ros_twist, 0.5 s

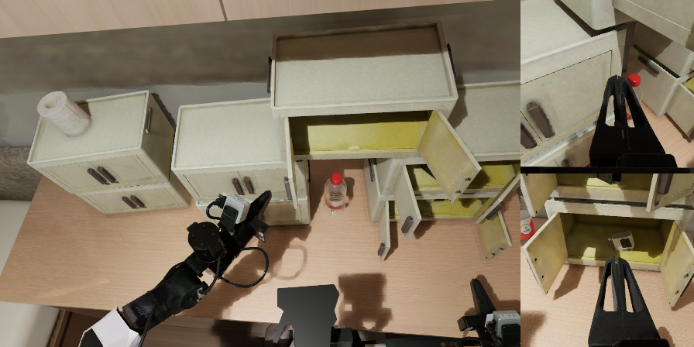R 146 -327 236, 100 1 -8, 2 -100 4, 0. L 325 80 387, 79 -60 -14, -60 -80 1, 0. Camera 3 -5 1059, 49 12 -87, -3 -99 -16

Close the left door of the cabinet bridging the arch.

right_twist: {linear: {x: 0.059, y: 0.003, z: 0.079}, angular: {x: 0.02, y: 0.02, z: 0.03}}
right_gripper: {position: 0.000}
left_twist: {linear: {x: -0.028, y: -0.082, z: 0.079}, angular: {x: -0.07, y: -0.05, z: -0.25}}
left_gripper: {position: 0.000}
